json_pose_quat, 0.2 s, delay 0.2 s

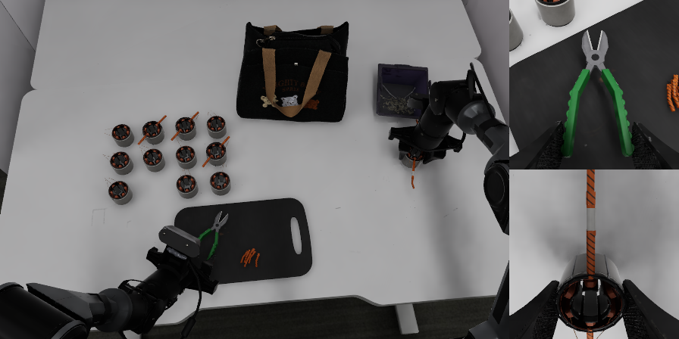R 420 -319 44, -2 0 -100, -31 -95 0, 46. L 231 161 47, 56 -37 -74, -54 -84 1, 49. Camera -3 56 897, 44 -2 -90, -7 -100 -1
{"right": {"position": [0.420, -0.319, 0.044], "rotation": [0.001, -0.987, 0.159, 0.008], "gripper": 0.046}, "left": {"position": [0.231, 0.161, 0.047], "rotation": [0.105, 0.897, -0.261, 0.342], "gripper": 0.049}}

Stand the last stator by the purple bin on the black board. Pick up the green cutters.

{"right": {"position": [0.409, -0.281, 0.079], "rotation": [0.002, -1.000, 0.012, 0.004], "gripper": 0.000}, "left": {"position": [0.187, 0.155, 0.096], "rotation": [0.110, 0.912, -0.297, 0.260], "gripper": 0.046}}
